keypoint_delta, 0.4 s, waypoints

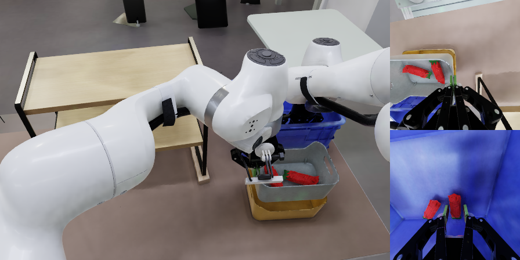R 340 778 710, 0 100 -2, 100 0 4, 42. L 156 649 471, 9 100 0, -99 9 -7, 3. Camera 806, 0 73 69, 100 0 0

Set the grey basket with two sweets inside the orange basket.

R497451496505500499496500502 L499539502505500500496501499
